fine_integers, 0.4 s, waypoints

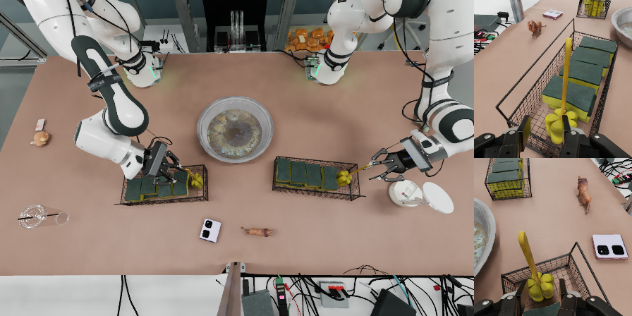R 629 -209 175, 16 63 -76, 97 -24 1, 40. L 619 546 154, 24 -73 -64, -95 -31 -1, 41. Camera 829 25 931, -34 -1 -94, 0 100 -1
62922,-20866,17454,-20539,-16044,-7671,4007,61915,54624,15388,19896,-14601,9482,4068

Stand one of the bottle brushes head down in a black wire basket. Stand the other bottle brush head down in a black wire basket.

61456,-23301,20063,-20505,-16154,-7399,8940,60367,56860,18066,19717,-14776,9187,8937
